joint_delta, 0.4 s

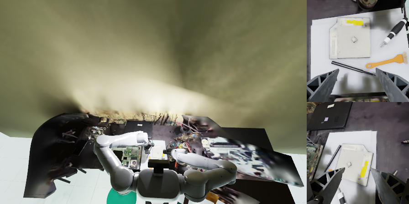R joints -47 -26 5 -128 108 10 -40, 325 -70 108, 43 41 -80, 18 -91 -38, 47. L joints 3 -43 26 -108 -43 41 -33, 332 87 100, -2 -26 -97, -100 3 1, 66. Camera -126 6 1315, 67 4 -74, 5 -100 -2

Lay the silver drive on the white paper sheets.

R518525516469522510486499 L470517495479496514483501
